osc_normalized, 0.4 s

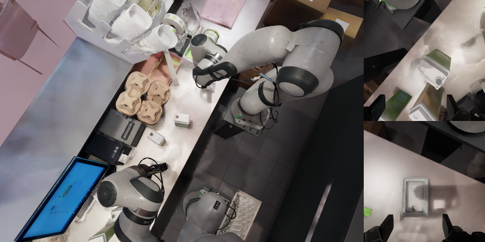R 270 -327 92, -23 4 -97, -39 91 13, 74. L 272 211 296, -14 -25 -96, 71 64 -27, 89. Camera 185 125 1210, 8 -16 -98, -88 -47 0

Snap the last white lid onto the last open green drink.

[-0.002, -0.001, -0.061, 0.000, 0.000, 0.000, -0.65, 0.005, 0.001, 0.005, 0.000, -0.004, 0.000, -1.00]
